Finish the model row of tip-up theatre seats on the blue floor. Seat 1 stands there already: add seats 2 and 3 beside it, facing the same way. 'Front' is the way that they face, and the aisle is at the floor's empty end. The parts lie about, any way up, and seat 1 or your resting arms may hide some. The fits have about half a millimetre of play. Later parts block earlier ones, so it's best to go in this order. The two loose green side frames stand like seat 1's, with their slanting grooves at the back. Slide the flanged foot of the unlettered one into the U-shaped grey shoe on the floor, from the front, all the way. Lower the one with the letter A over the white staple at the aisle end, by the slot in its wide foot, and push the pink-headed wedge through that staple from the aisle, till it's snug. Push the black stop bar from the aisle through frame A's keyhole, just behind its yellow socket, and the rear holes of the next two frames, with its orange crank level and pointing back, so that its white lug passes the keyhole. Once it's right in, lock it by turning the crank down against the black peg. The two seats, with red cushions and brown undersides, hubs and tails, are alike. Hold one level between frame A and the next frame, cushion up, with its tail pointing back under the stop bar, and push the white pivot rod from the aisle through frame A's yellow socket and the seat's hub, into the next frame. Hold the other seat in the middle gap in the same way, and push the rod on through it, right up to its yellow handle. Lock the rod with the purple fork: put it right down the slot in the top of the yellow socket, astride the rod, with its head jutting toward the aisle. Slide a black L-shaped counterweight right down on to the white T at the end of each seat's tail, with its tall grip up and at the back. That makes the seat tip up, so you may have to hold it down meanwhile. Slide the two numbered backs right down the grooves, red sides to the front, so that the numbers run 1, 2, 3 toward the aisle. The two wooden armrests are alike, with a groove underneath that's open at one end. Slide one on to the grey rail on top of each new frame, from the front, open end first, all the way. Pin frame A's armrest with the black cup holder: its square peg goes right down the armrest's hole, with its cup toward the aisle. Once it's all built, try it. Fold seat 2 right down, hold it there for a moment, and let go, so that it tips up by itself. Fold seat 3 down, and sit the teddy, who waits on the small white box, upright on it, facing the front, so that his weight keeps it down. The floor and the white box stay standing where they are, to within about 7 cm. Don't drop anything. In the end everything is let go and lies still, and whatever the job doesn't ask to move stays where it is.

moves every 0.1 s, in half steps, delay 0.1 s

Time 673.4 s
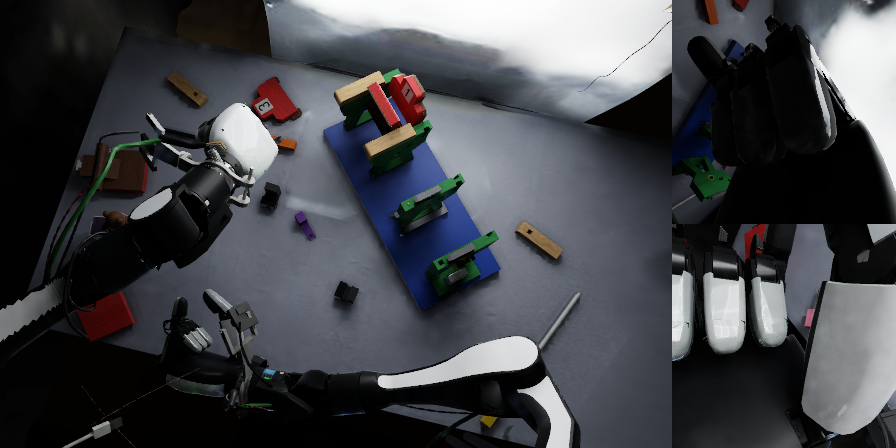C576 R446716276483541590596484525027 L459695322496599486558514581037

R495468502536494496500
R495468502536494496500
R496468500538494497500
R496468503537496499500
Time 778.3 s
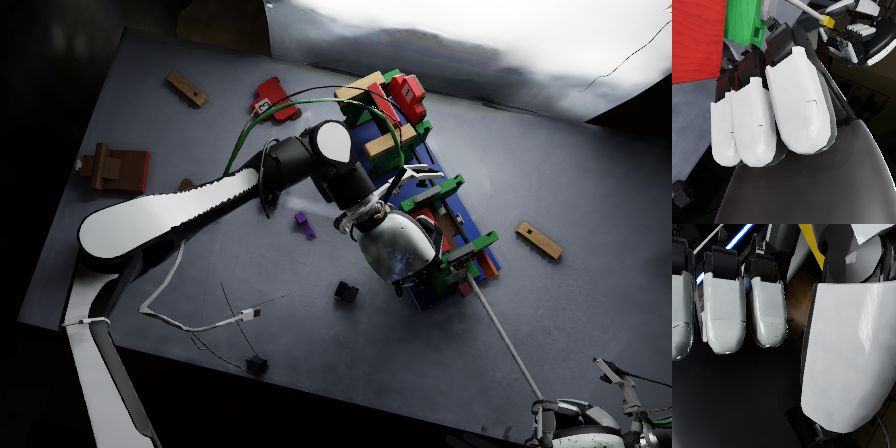C576 R581720233501600501590499543015 L530716298499600501545501411075

R495504502
R496502500
R496502498
R496502500
R496502498
hold
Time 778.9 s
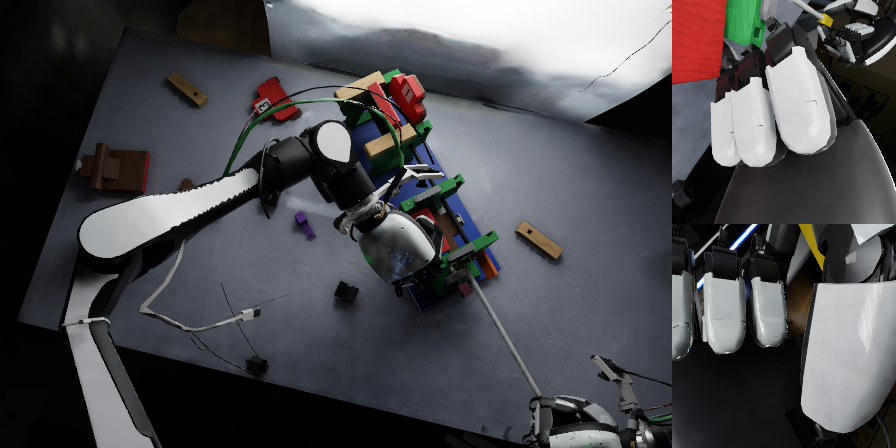C576 R581720234501600502591498542015 L530716298499600501545501411075

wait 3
R495500504503500499490
R491502509504500500490
R491500513
R494498515
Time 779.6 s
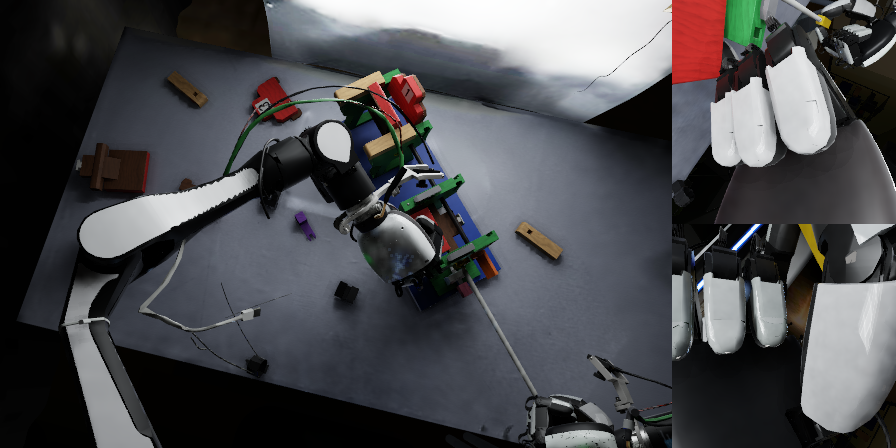C576 R579721234501600503591498542015 L530716298499600501545501411075

R496498516
R496498516
R499498511
R499498506
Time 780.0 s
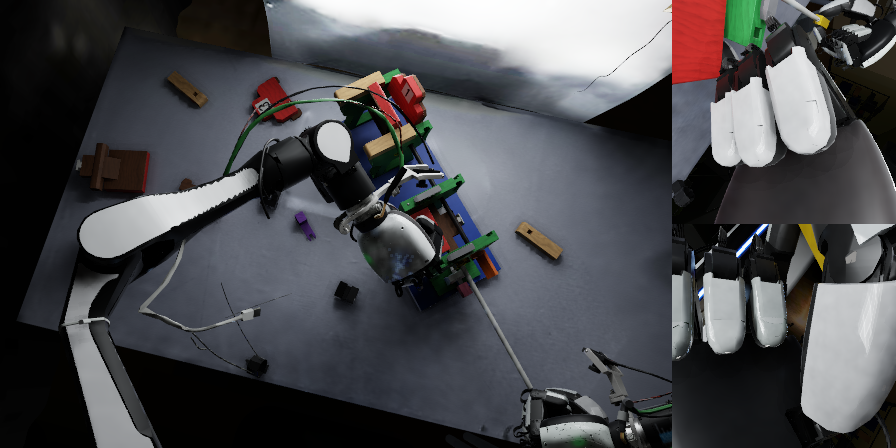C576 R578721237500600503591499542015 L530716298499600501545501411075

hold
hold
hold
hold
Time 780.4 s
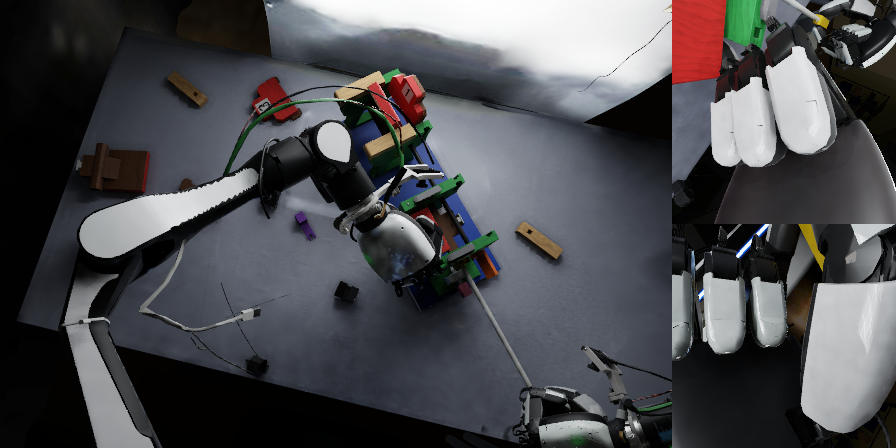C576 R577721237500600503591498542015 L530716298499600501545501411075

R497500510
R494500520
R489498526
R489498526
R488498528
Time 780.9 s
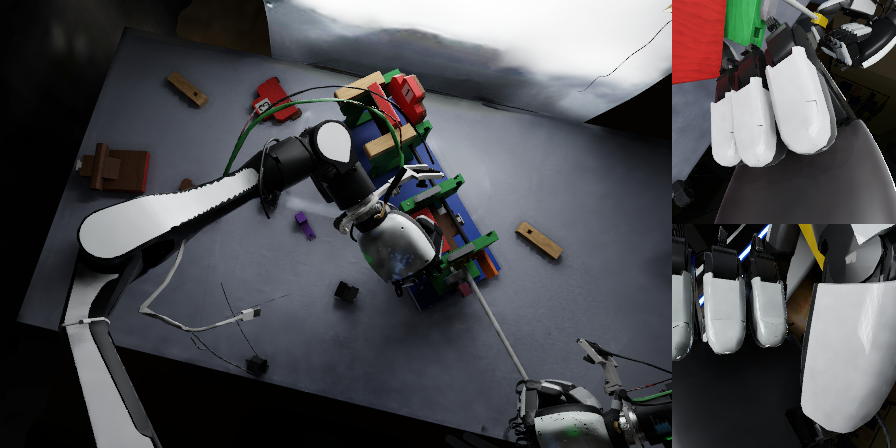C576 R576721240500600503591498542015 L530716298499600501545501411075

R491498527
R488498528
R485500528
R486500527
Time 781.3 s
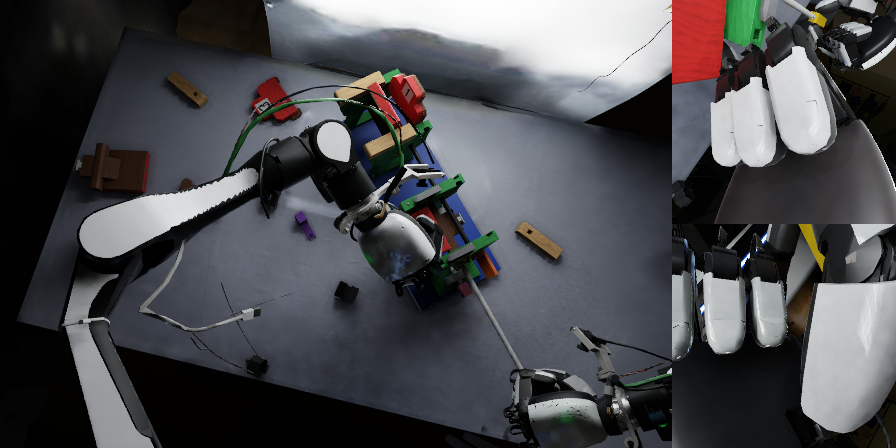C576 R574720244501600502590498543015 L530716299500600501546501411074

R490500524
R492498520
R493500519
R493500519
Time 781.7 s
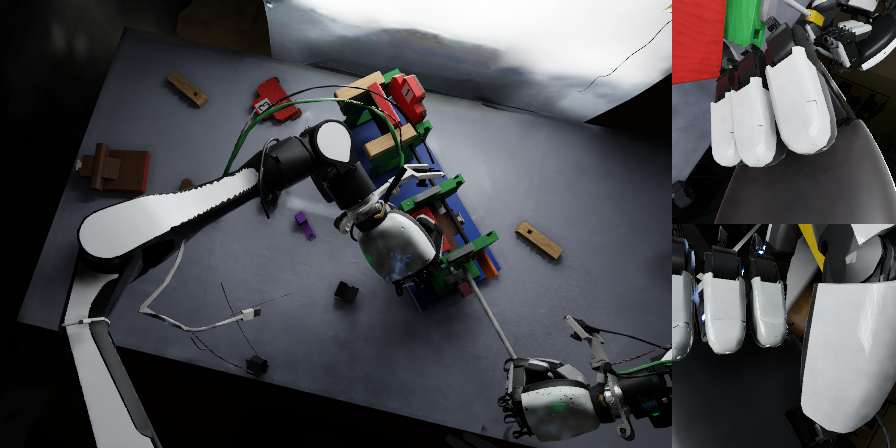C576 R572720248501600503590498543015 L530715299500600501546501411074

R491500518
R493500514
R494500511
R498500508
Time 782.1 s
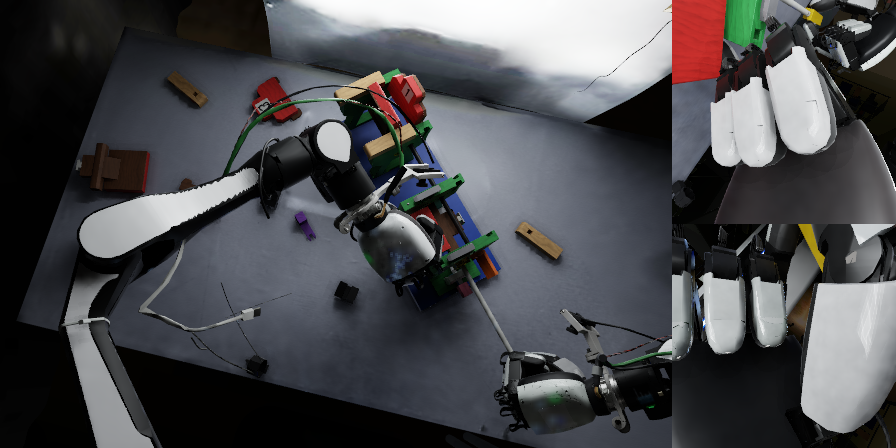C576 R571720250501600503590498543015 L530715299500600501546501411074

R499500506
R498498504
hold
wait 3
R494500515 L500500500500500500523
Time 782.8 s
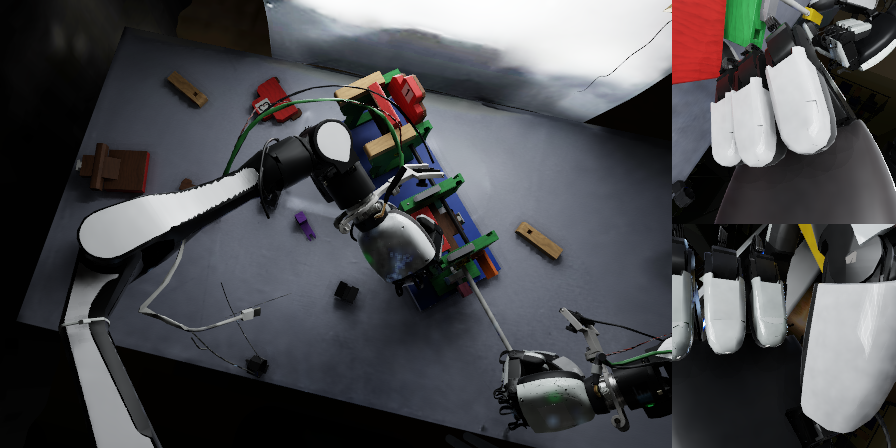C576 R571720250500600503590498543015 L530716299500600501546501411074

R488500528 L500500500500500500523
R483500536 L500500500500500500519
R483502536 L502500501501500498512
R483502536 L501500503501498498508
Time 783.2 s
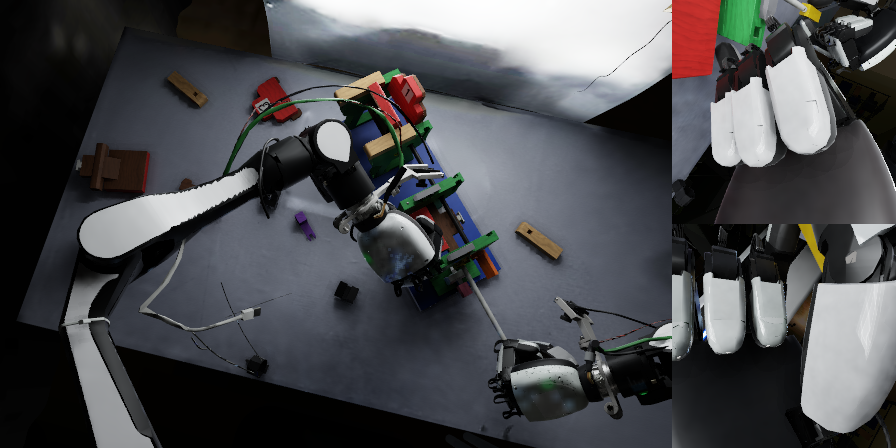C576 R569720255500600502591499542015 L530715298500600501545501411085

R486502536503498499490 L502500501500498500506
R485502537 L498496499500500500505
R483502536 L492492498500500500505
R490502524 L487480495500500500505
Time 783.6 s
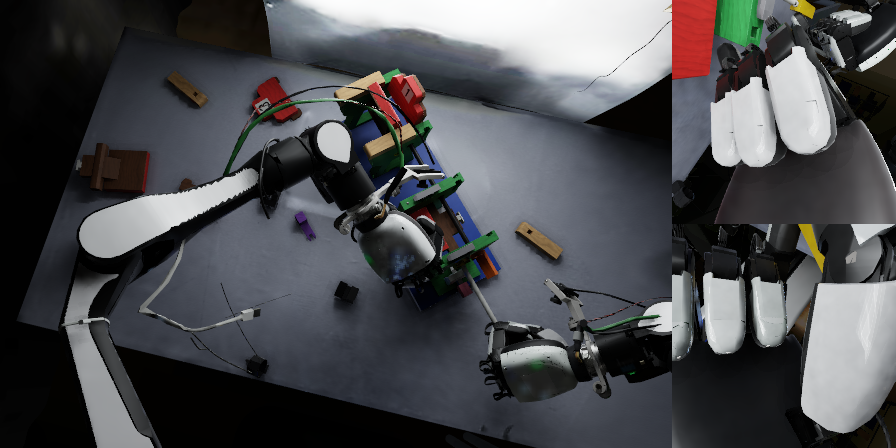C576 R566720261501600503590498543015 L530715298500600501545501411088

R494502511 L488470496
R496500507 L490468497
R496500507 L492482498
R497500505 L492486498
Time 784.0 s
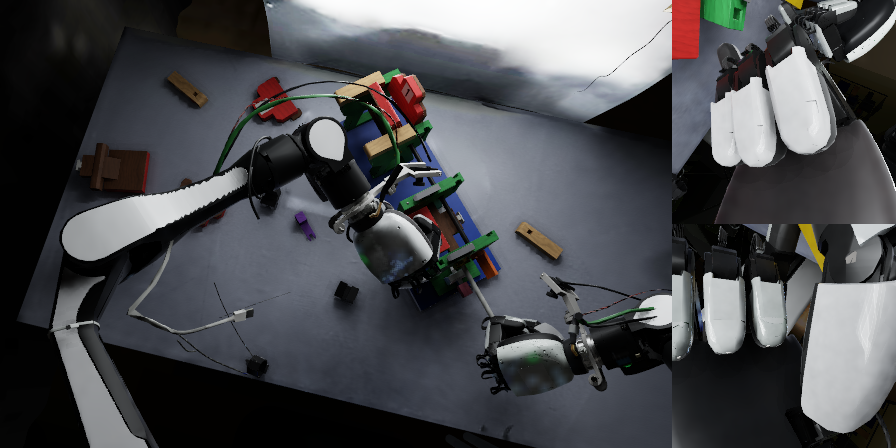C576 R566720262501600502590498543015 L529710297500600501546500411088

R497500505 L493486496
R497500505 L495484497
L495484497
L494484499
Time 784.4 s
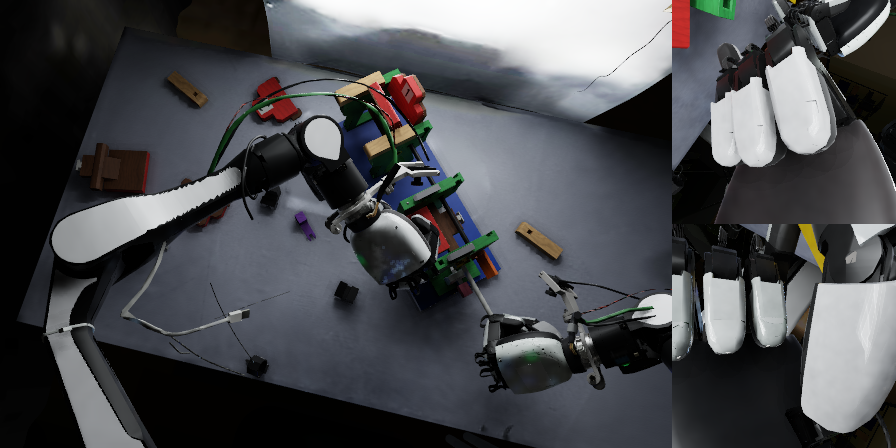C576 R565720263501600504590498543015 L527708296500600501546501411088

L494484499
L496490500
L497496501
hold
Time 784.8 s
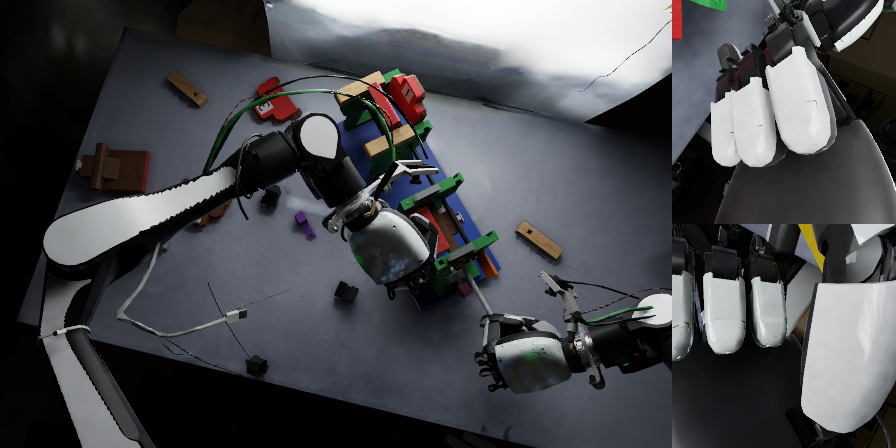C576 R565720263500600504590498543015 L527706296500600501546500411088

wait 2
L475508505504484505500
L451514508507470508500
L438520511509464509500
L437522513511462510500
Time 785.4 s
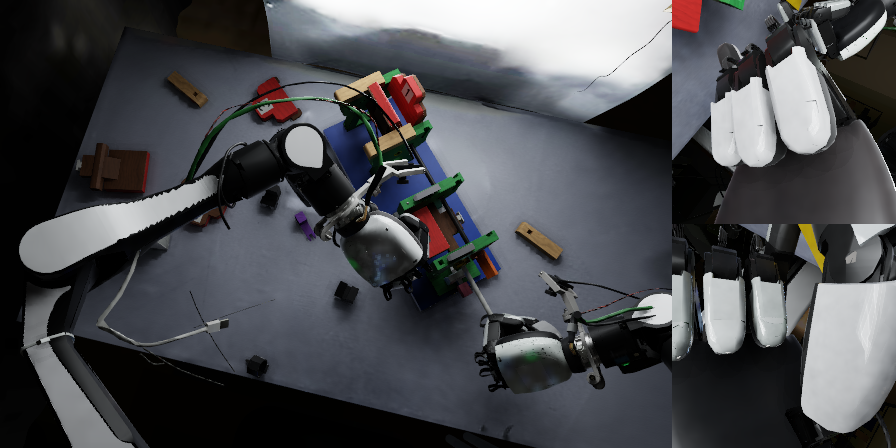C576 R565720263500600504590498543015 L522707297497600503556505417088

L446524513512462508500
L453526512511462506500
L456528515510462507500
L458526516508462506500
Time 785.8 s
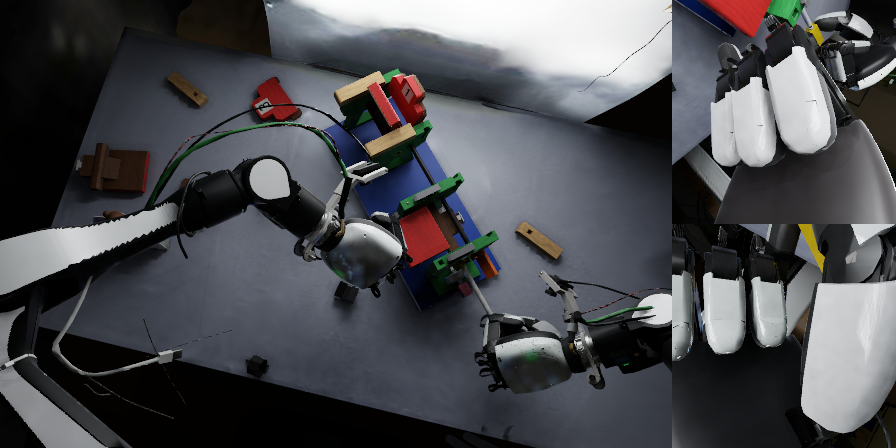C576 R565720263500600504590498543015 L512712300489599508575513435088

L460522520510462503500
L456522520510460503500
L451518520510460503500
L449514521510462503500
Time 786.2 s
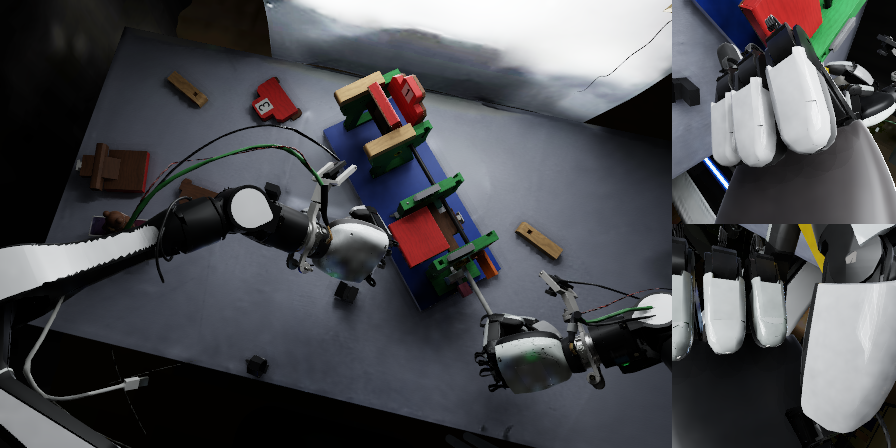C576 R565720263500600504590498543015 L504716305484598511589519458088

L442510520510462503500
L438508520510460503500
L434506520509460505500
L432504519508460506500
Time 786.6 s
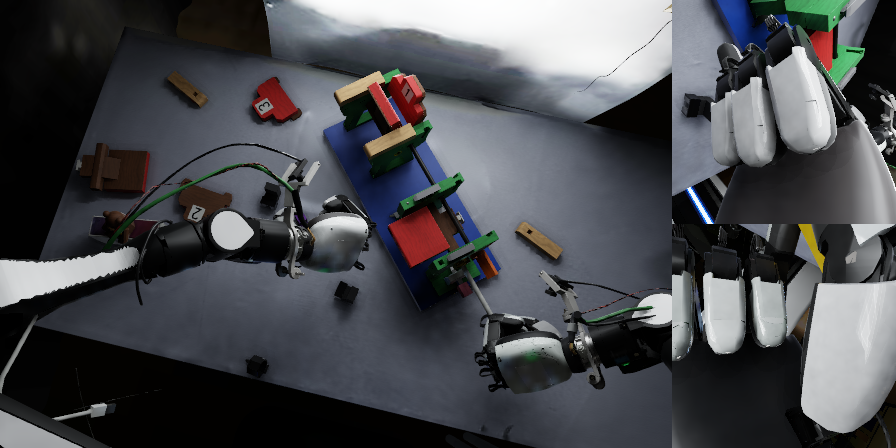C576 R565720263500600504590498543015 L494718309481597513596521484088

L429500520507462508500
L427498519506462510500
L425496519505462512500
L424494521504462513500
